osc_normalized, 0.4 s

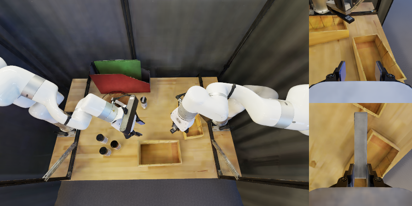R -128 -180 280, -9 13 -99, -84 -55 1, 21. L -131 6 277, -21 -67 -71, -97 21 9, 55. Camera -328 -60 1002, 43 -1 -90, -4 -100 0

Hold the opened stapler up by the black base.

[-0.070, 0.355, 0.124, 0.031, 0.094, -0.767, 1.00, 0.001, -0.001, 0.004, 0.000, 0.000, 0.000, -0.25]
